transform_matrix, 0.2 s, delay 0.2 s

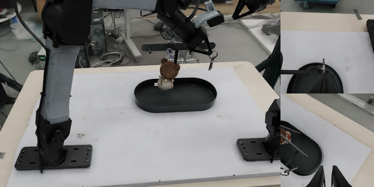R 310 -245 280, 39 42 -82, 60 -79 -12, 11. L 234 -146 198, -6 -76 -65, -100 0 9, 2. Camera -392 93 557, 77 -4 -64, -5 -100 0
right matrix: 0.692 0.605 0.394 0.310 0.446 -0.788 0.424 -0.245 0.567 -0.118 -0.815 0.280; gripper: 0.011
left matrix: 0.066 -0.996 -0.058 0.234 -0.654 0.001 -0.756 -0.146 0.753 0.088 -0.652 0.198; gripper: 0.002

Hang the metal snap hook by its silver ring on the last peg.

right matrix: 0.692 0.605 0.394 0.310 0.447 -0.788 0.424 -0.246 0.567 -0.118 -0.815 0.280; gripper: 0.010
left matrix: 0.067 -0.996 -0.056 0.244 -0.655 -0.002 -0.756 -0.143 0.753 0.088 -0.653 0.197; gripper: 0.000
